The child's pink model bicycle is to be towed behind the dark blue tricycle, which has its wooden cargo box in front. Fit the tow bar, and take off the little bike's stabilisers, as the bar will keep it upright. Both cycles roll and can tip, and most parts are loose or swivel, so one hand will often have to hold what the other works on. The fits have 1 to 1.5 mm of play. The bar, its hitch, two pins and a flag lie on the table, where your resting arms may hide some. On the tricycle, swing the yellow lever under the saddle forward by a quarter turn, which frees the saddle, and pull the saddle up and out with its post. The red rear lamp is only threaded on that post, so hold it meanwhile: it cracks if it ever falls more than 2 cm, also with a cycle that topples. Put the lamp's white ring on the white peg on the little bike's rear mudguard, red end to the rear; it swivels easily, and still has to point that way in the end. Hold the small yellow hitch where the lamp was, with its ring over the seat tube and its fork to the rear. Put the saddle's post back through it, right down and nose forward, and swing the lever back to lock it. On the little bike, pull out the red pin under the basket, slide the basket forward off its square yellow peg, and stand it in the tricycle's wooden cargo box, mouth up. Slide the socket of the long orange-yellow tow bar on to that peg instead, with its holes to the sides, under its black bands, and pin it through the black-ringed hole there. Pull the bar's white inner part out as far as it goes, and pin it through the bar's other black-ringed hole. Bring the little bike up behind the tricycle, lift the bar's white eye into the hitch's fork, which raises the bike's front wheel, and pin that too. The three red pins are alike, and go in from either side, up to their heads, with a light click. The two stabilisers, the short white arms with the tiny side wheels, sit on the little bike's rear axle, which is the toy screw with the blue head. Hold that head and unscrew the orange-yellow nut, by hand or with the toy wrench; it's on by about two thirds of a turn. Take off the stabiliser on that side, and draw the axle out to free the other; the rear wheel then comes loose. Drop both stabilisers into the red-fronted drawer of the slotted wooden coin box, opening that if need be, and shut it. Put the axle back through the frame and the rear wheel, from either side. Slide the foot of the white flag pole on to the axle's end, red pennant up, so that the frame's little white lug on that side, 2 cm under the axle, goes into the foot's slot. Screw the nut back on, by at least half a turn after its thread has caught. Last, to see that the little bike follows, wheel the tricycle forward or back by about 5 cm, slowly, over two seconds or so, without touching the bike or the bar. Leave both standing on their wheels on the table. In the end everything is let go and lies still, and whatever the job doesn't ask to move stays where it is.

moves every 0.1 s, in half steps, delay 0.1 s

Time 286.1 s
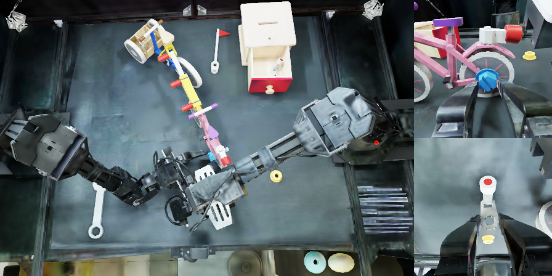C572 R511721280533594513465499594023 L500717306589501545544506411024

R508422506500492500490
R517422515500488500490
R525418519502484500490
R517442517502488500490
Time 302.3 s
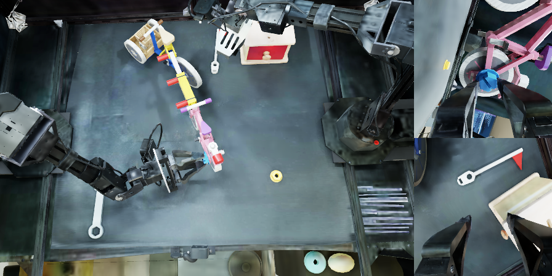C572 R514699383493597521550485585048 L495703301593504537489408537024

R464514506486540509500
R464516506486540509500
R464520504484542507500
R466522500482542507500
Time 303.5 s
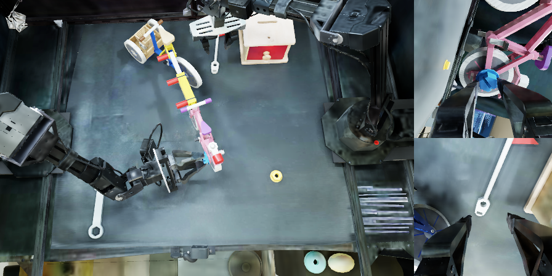C572 R504714387498600497597503524048 L495703301593504537489408537024

R487516485490522500500
R487514485488524499500
R487514485488524499500
R489506487492516500500
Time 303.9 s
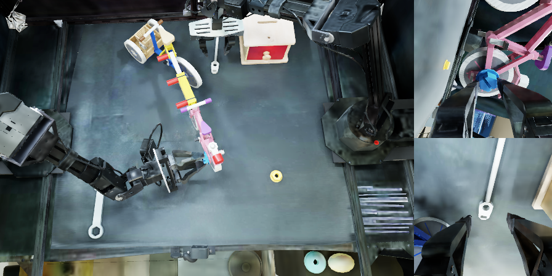C572 R503719387499600490600502509048 L495703301593504537489408537024

R489504487494512500500
R489506485494514500500
R489508485492516500500
R489510485492518500500
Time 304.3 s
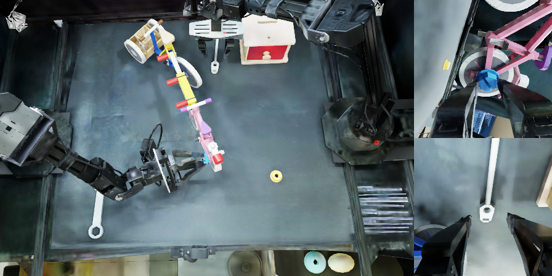C572 R503721386500599486600500499048 L495703301593504537489408537024

R489506487492516500500
R489500487494508502500
R491496488
R490492490
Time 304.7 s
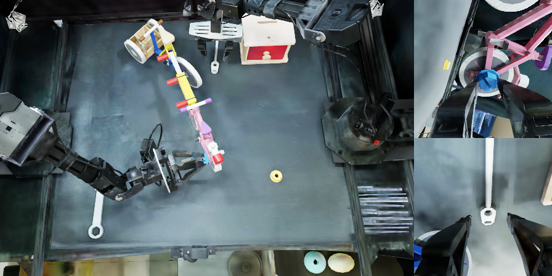C572 R503723386500599483600498491048 L495703301593504537489408537024

R490492490
R490492490
R490492490
R492494492
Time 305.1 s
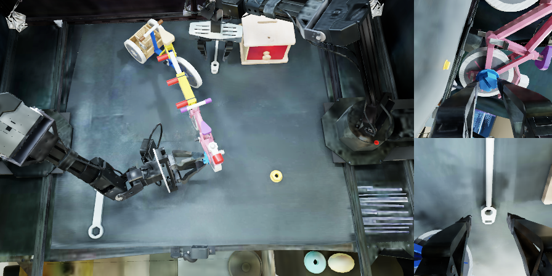C572 R502723386499598482600499491048 L495703301593504537489408537024

R494496492
R496494496
R494494496
R496496498
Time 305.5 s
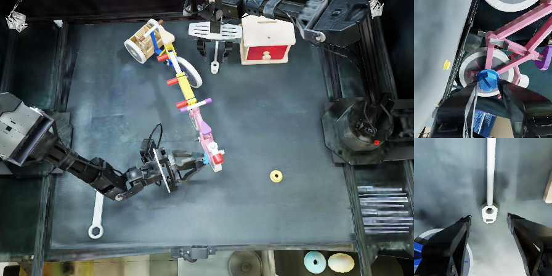C572 R502723385499598482600499491048 L495703301593504537489408537024

R498496500
hold
hold
R500496502
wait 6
R500510498
R500518494
R502524492
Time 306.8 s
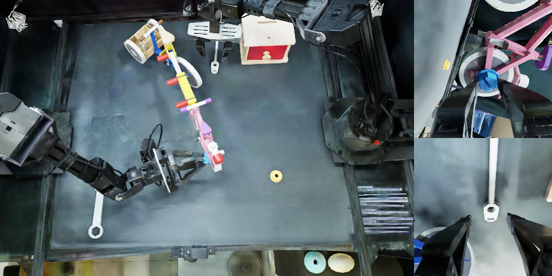C572 R501723385498598483600500491048 L495703301593504537489408537024

R504524492
R506524490500498496500
R509530488
R511532488
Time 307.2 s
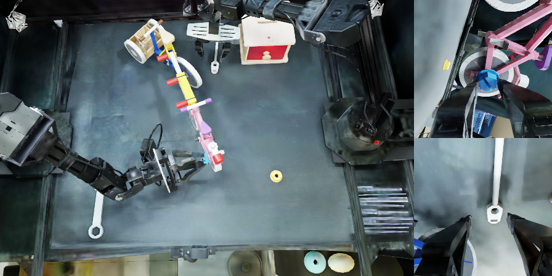C572 R500724385497599484600502491048 L495703301593504537489408537024

R511534488496500494500
R510532490496500494500
R512532491496500494500
R512530493496500494500
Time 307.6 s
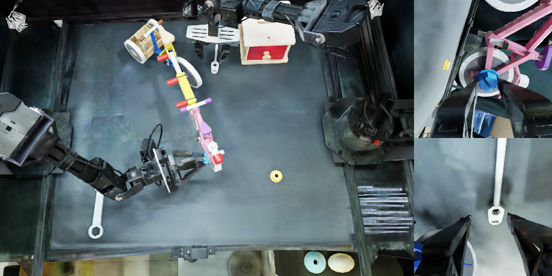C572 R500725384497599484600502491048 L495703301593504537489408537024

R512530491496500494500
R512530491496500494500
R512526491496500494500
R510520494
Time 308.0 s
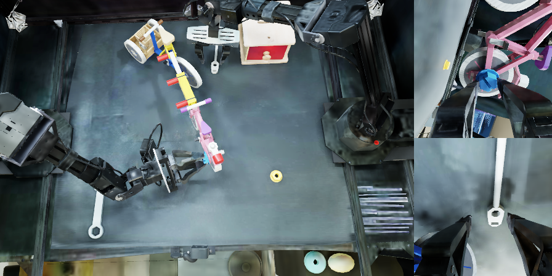C572 R500726384497599484600501491048 L495703301593504537489408537024

R506512496
R504506498
R502504498
hold
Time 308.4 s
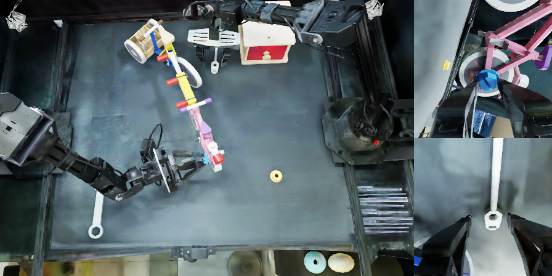C572 R501728383499599483600499491048 L495703301593504537489408537024

hold
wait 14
R500498502500500500460
R500498502500500500460
R498498500500500500466
